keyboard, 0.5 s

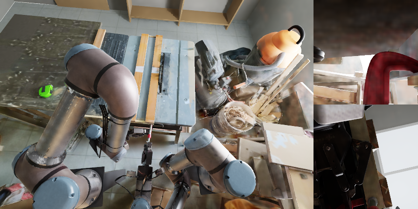R -11 770 101, 8 0 100, 22 -98 -2, 86. L -11 819 172, 99 0 12, 0 -100 2, 27. Camera 751, 4 92 39, 100 -5 0

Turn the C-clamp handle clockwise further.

R> k4 l50 L> x27
